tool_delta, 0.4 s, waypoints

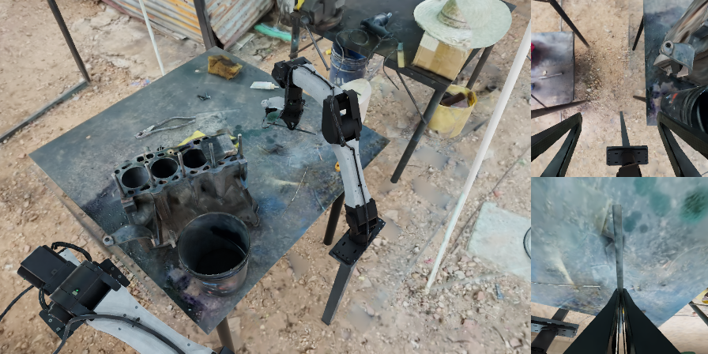R 92 928 976, 1 100 1, 31 -1 95, 6. L -355 743 285, -35 88 31, 66 0 75, 98. Camera 1052, 0 78 63, 100 0 0

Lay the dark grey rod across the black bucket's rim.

R505368355490528529494 L500500500
